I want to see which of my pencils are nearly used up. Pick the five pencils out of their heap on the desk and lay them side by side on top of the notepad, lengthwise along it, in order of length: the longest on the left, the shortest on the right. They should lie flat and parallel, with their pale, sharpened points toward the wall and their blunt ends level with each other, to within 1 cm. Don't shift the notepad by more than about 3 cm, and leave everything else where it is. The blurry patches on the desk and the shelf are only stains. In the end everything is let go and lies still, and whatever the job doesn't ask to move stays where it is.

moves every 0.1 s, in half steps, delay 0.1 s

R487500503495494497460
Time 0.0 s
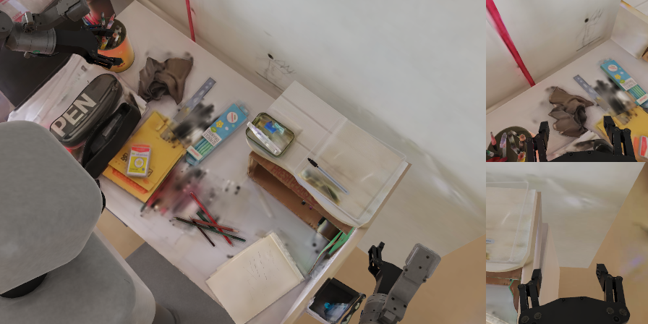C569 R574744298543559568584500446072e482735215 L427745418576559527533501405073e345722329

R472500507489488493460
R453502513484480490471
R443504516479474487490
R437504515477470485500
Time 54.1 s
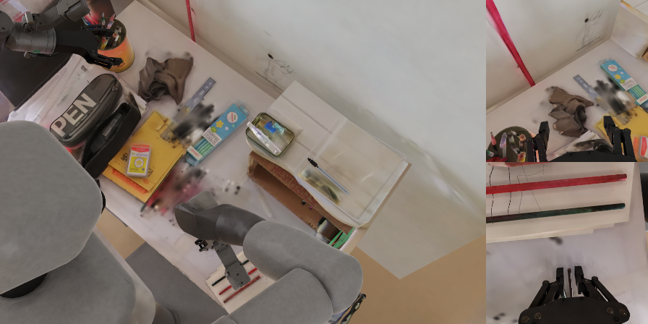C569 R482803317501600500415500447015e526684277 L427745418576559527533501405073e345722329

R495508504
R496506501501502502494
R496506501501502502494e501516492
R497506503
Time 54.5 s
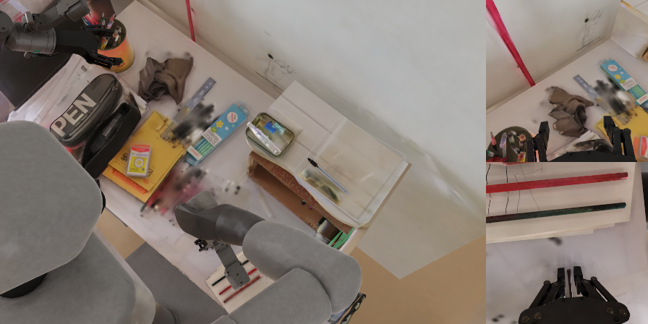C569 R481804317500600499415500447010e526685277 L427745418576559527533501405073e345722329

R500506503
R503504503500502500493
R503504503500502500494
R501500502
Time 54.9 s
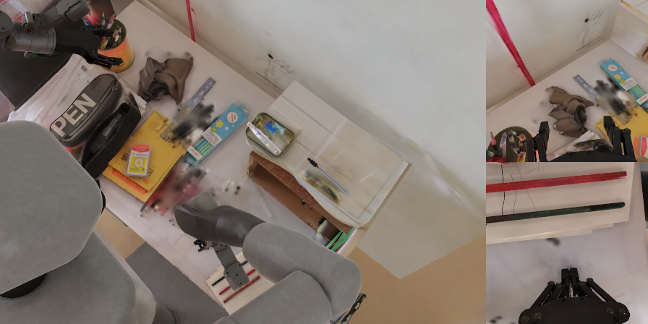C569 R481804317499600500415499448003e526686276 L427745418576559527533501405073e345722329

hold
R501490502
R501480502
R498460504
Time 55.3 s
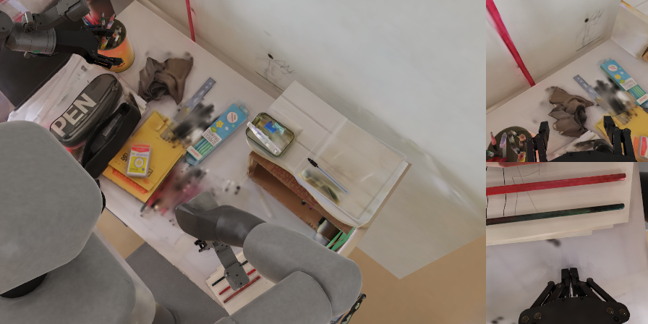C569 R481803316500600499415499448003e526686276 L427745418576559527533501405073e345722329

R498446507
R499446508
R499450508
R498470507
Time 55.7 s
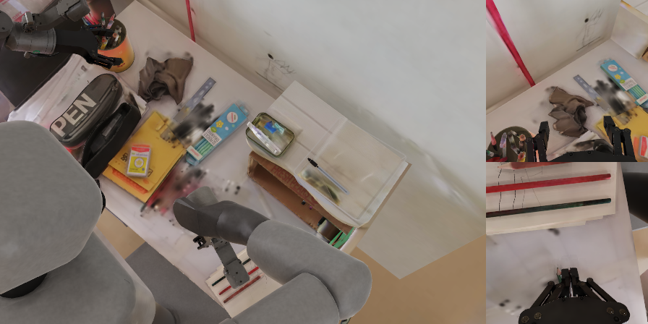C569 R481794316500600499414499448003e528681275 L427745418576559527533501405073e345722329

R498488507e499482506
R498496504e498488507
hold
hold
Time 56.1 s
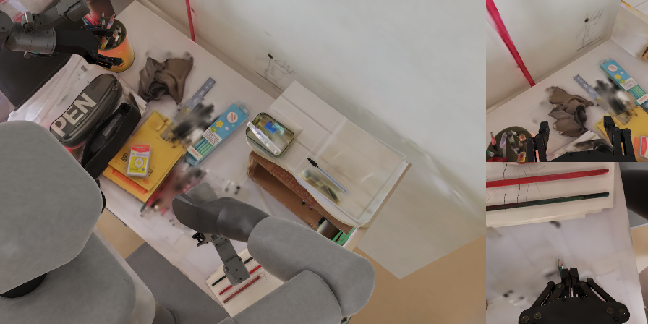C569 R481792317500600500414500448003e529678275 L427745418576559527533501405073e345722329

hold
R501500489500510500498
R505500481500520500498
R504500473501528502498
R504498471501536502498
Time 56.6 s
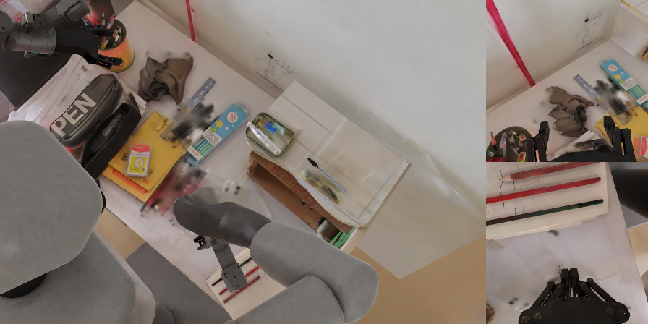C569 R483792314500600499410500457003e530679273 L427745418576559527533501405073e345722329

R504500468501538502498
R504500468501538502498
R503498466501540502498
R504498468501540502498
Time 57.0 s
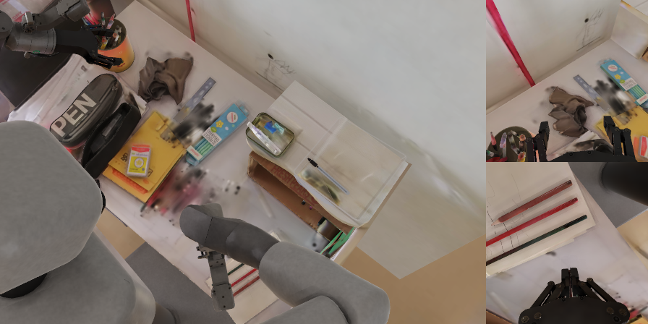C569 R484792307500600500401500484003e534681265 L427745418576559527533501405073e345722329

R504500468501538502498
R506500466501538502498
R506498466501540502498
R506498466500540500498
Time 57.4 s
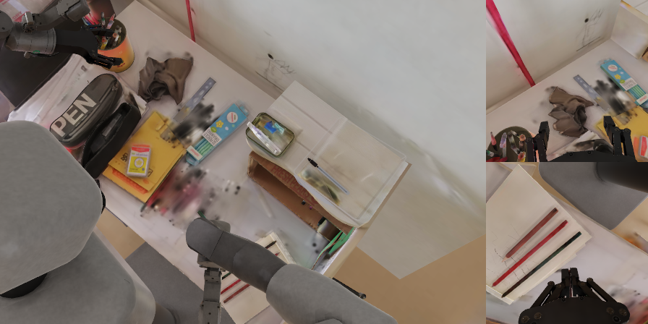C569 R486792299500600500401500513003e537683256 L427745418576559527533501405073e345722329

R504500468500540500498
R504500468501540502498
R506500466501540502498
R508500465501540502498
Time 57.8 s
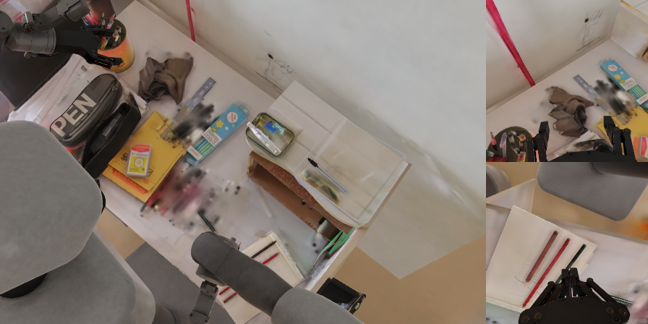C569 R488793292500600500409500541003e538685247 L427745418576559527533501405073e345722329

R506502466501540502498
R506504466500540500498
R507506468498538501498
R507508468500538503498
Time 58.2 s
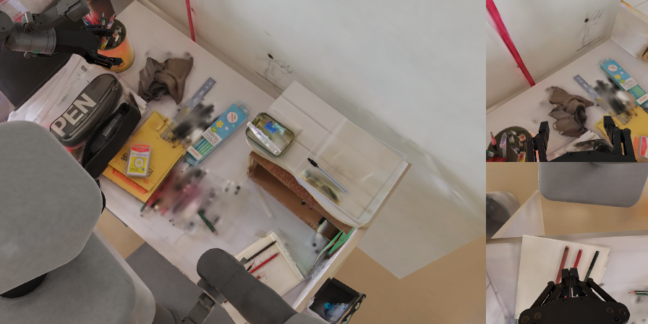C569 R490794284500600500424500565003e539686237 L427745418576559527533501405073e345722329

R507514474501538502498
R504518476500536500498
R503526487500522500498
R502534496501510502498
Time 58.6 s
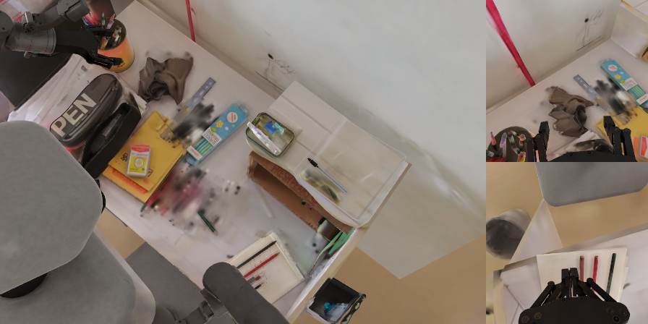C569 R491797278500600500443500582003e538688230 L427745418576559527533501405073e345722329

R503530500
R502524499
R500514500
R499506498
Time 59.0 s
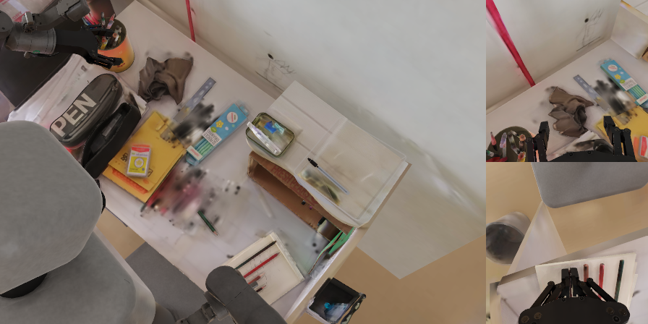C569 R491802278499600501445499584003e537691230 L427745418576559527533501405073e345722329

R499502498499500498516
R499502498499500498516
R499488498500500500512
R500476500
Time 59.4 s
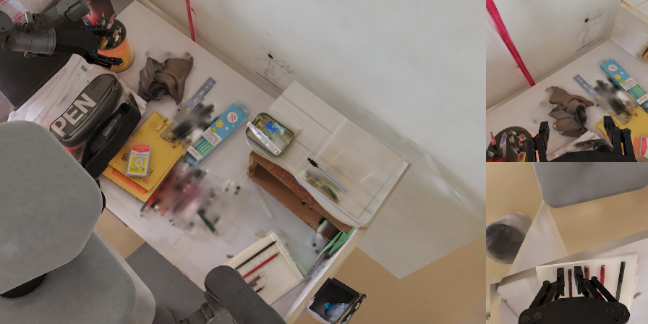C569 R491802278500600500445500584015e537691230 L427745418576559527533501405073e345722329

R503460500
R503450503
R502468509
R503488510
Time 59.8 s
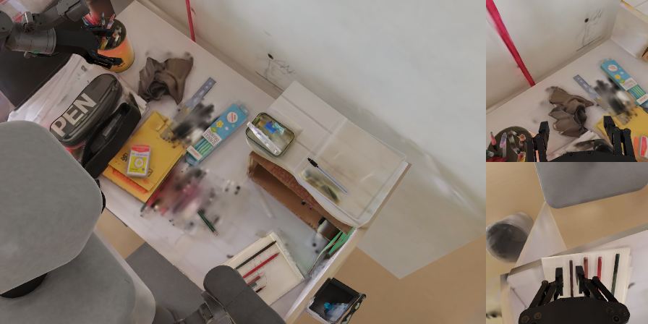C569 R491795277499600499445500584017e538688228 L427745418576559527533501405073e345722329

R502496506
R502496506
R502496506
R504496505
R503498503
hold
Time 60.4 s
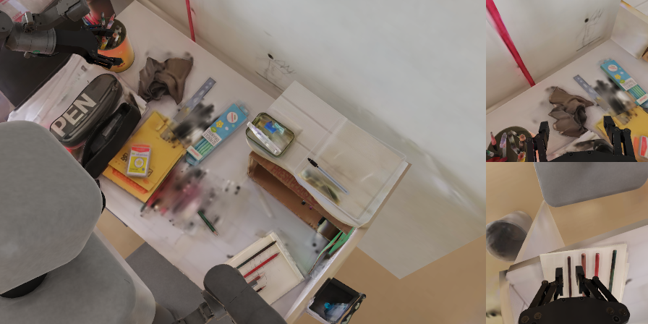C569 R491794278500600500445500584017e538687228 L427745418576559527533501405073e345722329

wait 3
R496496511507508505500
R492494522513516510500
R492494528516522513500
R489494530517526517500
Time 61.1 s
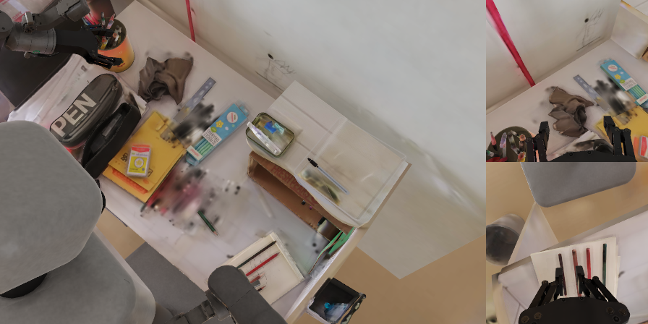C569 R490793281495600507452492587017e538687224 L427745418576559527533501405073e345722329

R488494533517528520500
R491496533515528519500
R492498535514528517500
R490498535511530520500
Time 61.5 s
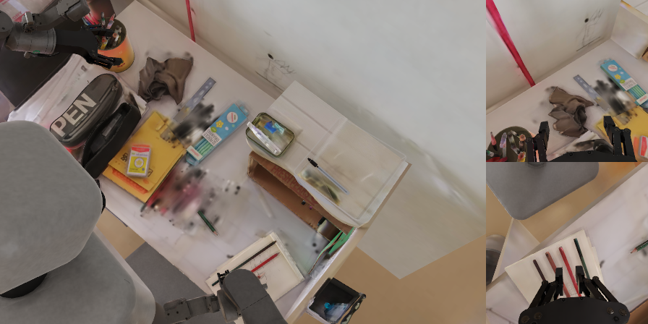C569 R487792289484596521472475593017e537687218 L427745418576559527533501405073e345722329

R489498537509530521500
R490500542508530519500
R489500543504532517500
R486500546500532518500
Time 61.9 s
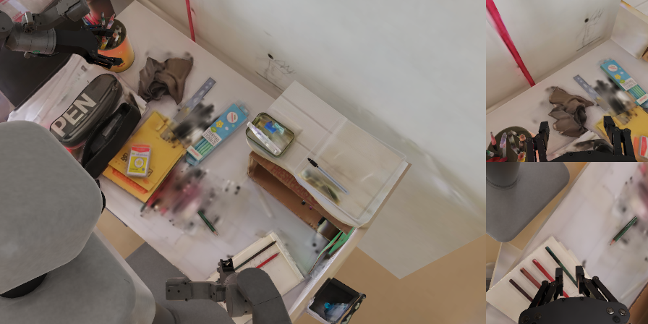C569 R485791298476592532498467594017e535689217 L427745418576559527533501405073e345722329

R484502547496532517500
R485502548492534512500e489542525
R484502550489532509500e487546534
R480502548485532507500
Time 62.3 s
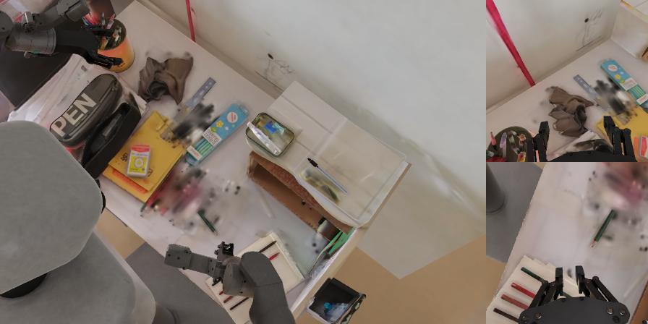C569 R482791307474590534525472593017e534696222 L427745418576559527533501405073e345722329

R483502545481530502500
R483502545480528501500
R484502544479528497500
R485502541479528494500
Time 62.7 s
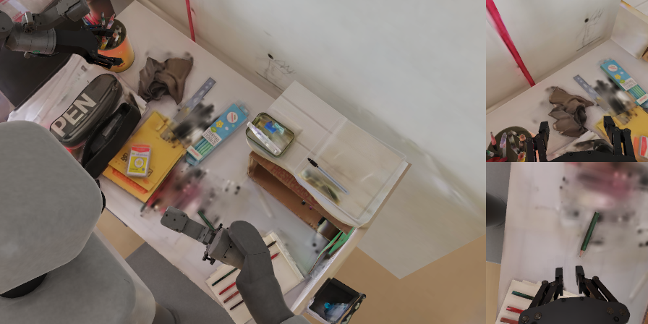C569 R480791316480595526546486588017e531704234 L427745418576559527533501405073e345722329

R483500540478528492500
R487502537480526491500
R489500527488514495500
R494500521491512495500
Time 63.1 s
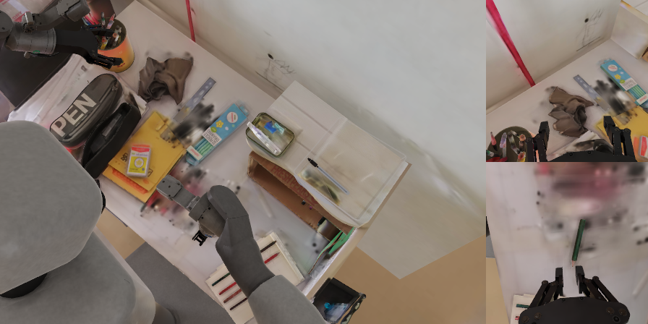C569 R477792323490598514561495579017e527708250 L427745418576559527533501405073e345722329

R498502520488514492500
R497502518488512489500
R511504514487512485500e508410600
R519504513489512483500e495426588
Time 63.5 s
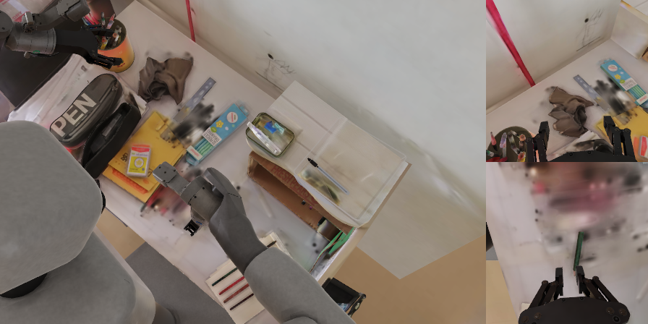C569 R473791327491599509568500573017e527702262 L427745418576559527533501405073e345722329

R517504514490510485500e486444571
R513504515493506488500
R506504511492506491500
R504506502493504495500e489482527
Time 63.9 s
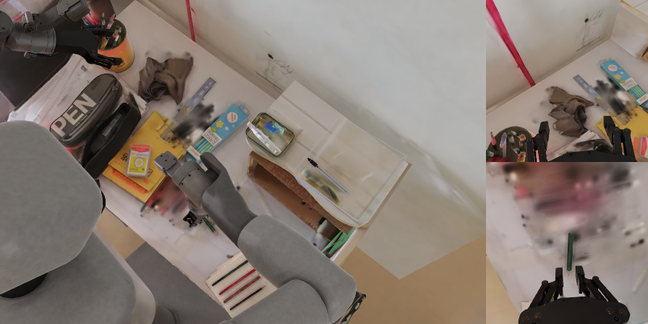C569 R474791330498600502574500568017e525692275 L427745418576559527533501405073e345722329

R507504499
R507504496
R503504495
R503506495
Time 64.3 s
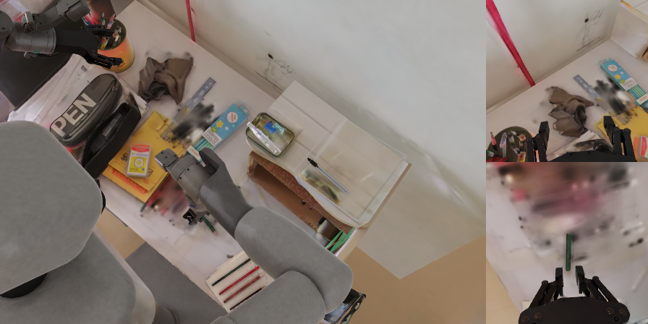C569 R475791331499600501574500567017e524690278 L427745418576559527533501405073e345722329

R503506495
R502504496
hold
hold
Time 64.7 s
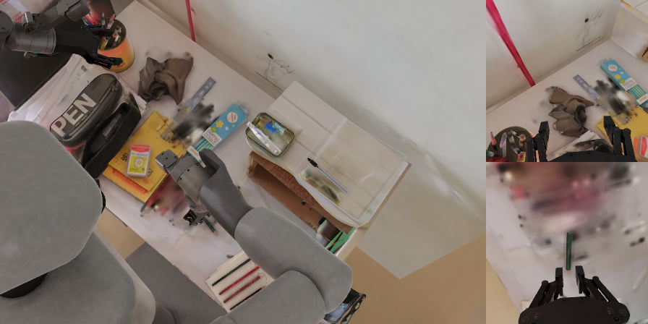C569 R475792330500600500574500567017e523691278 L427745418576559527533501405073e345722329

hold
R503518500502508499500
R506534501502514499500
R499538498498514501500e490516503
R498536501500512503500e489504512
R504528502
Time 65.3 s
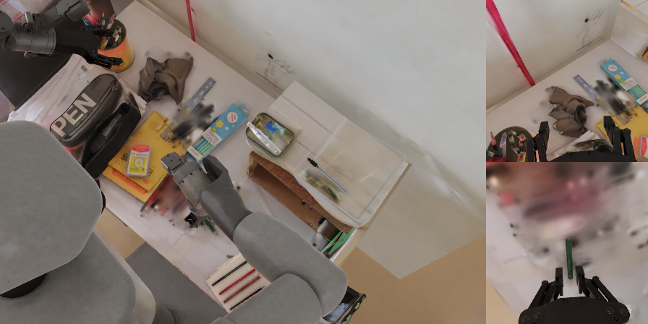C569 R475798330500600501579500561017e522694277 L427745418576559527533501405073e345722329

R504520499
R497516497
R497514497e492480522
R499512498e492474525
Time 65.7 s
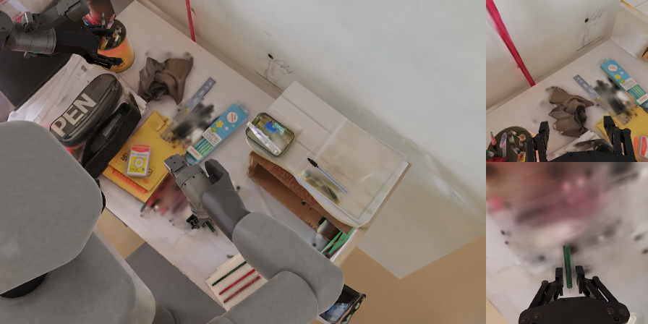C569 R475802330499600501580500559017e521694278 L427745418576559527533501405073e345722329

R511506504
R506506501499500498492
R504508499499502498493
R503506497499500498486
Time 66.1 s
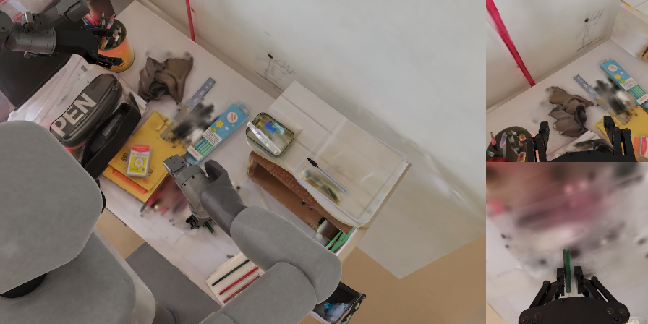C569 R476803331500600501580499560012e520691281 L427745418576559527533501405073e345722329

R499504496500500500490e496490508
R499504496500500500495e498490507
R499504496500500500495
R499504496498500501495
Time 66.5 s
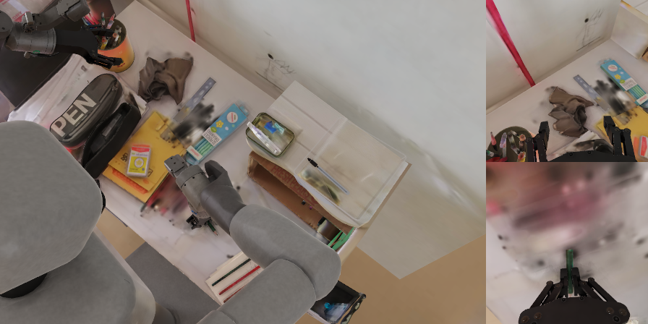C569 R476804331501600501580499559006e519690282 L427745418576559527533501405073e345722329

R499502496
R499502496
R499494496
R499484496
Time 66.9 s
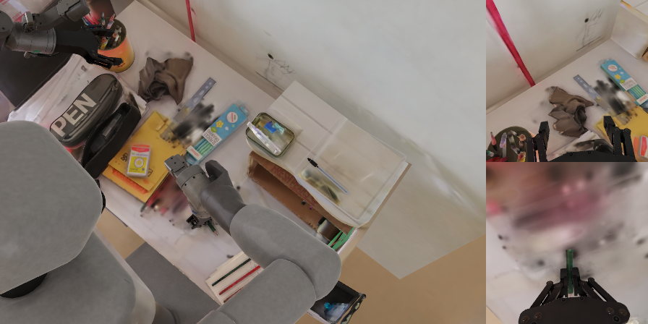C569 R476804330500600501580499559006e520690282 L427745418576559527533501405073e345722329

R502464499
R501448504e512458505
R499446508e510452510
R505452506
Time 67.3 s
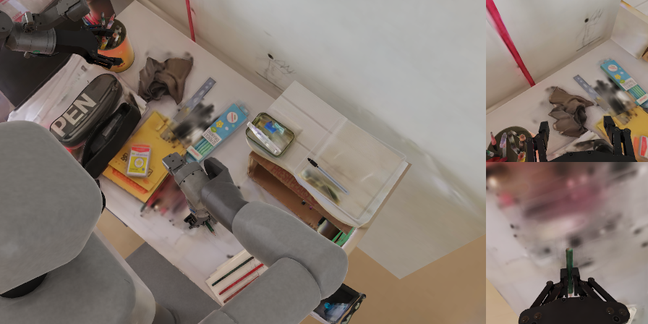C569 R475797329499600500581500559006e521686282 L427745418576559527533501405073e345722329

R503474500
R501488504
R499494506
R498494504
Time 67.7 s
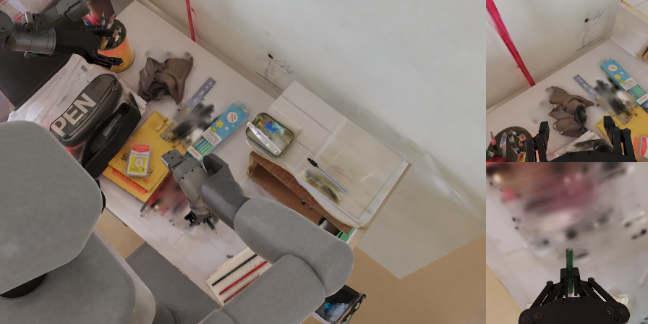C569 R476793329500600500580500560006e522681283 L427745418576559527533501405073e345722329

R500496503
R498498501
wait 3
R505500488500490500495
R511500475500480500495
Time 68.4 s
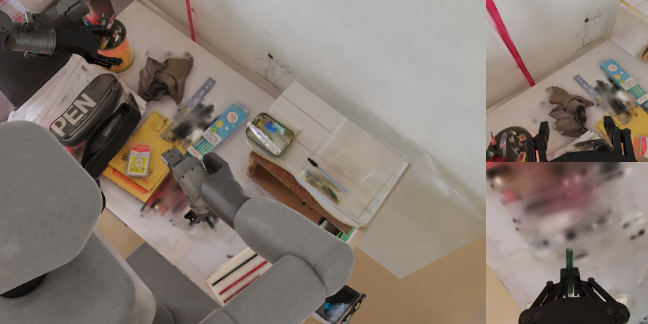C569 R476792330500600501580500561006e523680282 L427745418576559527533501405073e345722329

R521504459499470498495
R526506450499464498495e509454498
R529504447497462497495
R532504445499460496495
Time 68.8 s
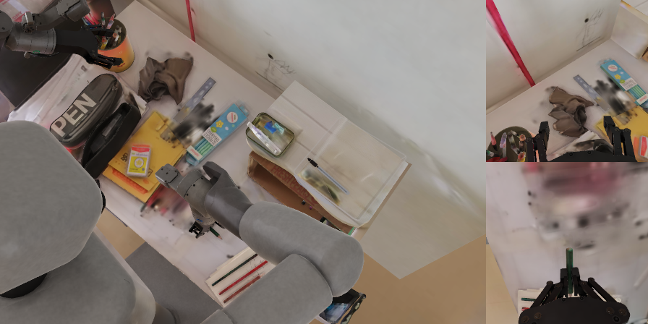C569 R478792323499600501564500577006e525674281 L427745418576559527533501405073e345722329

R529504445500460497495e519476479
R530504442499462498495e523486471
R525504443497464500495
R525504443497462500495
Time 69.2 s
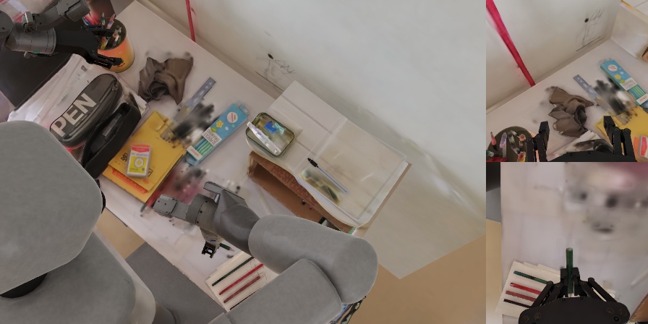C569 R483792313500600502539498592006e528668278 L427745418576559527533501405073e345722329

R528502443496460498495e518486472
R530502442497460497495e523494465
R523506442498464501495
R523504440497462500495
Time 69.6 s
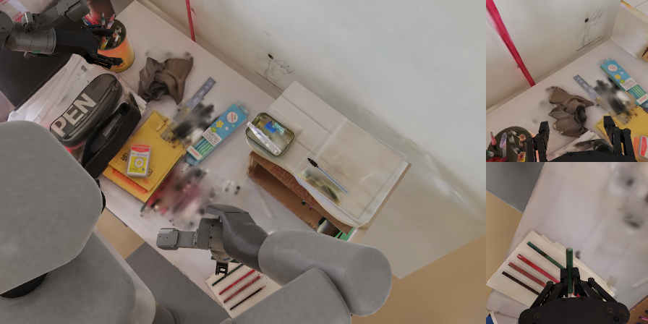C569 R488792303500600502510498600006e531664273 L427745418576559527533501405073e345722329

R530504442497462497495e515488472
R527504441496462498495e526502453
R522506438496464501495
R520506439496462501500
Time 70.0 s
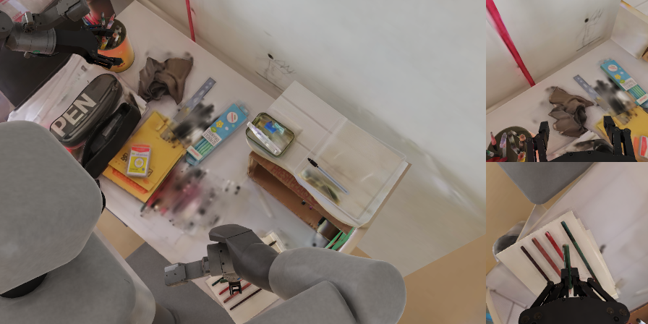C569 R493793293501600502480498598002e534662267 L427745418576559527533501405073e345722329

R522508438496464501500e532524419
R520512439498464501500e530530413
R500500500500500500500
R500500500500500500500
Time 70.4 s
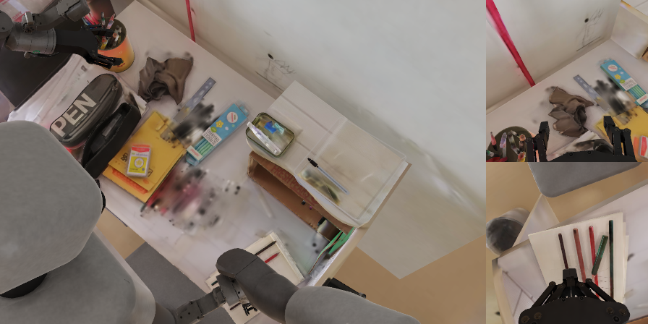C569 R498794284501600501458500591000e539666254 L427745418576559527533501405073e345722329

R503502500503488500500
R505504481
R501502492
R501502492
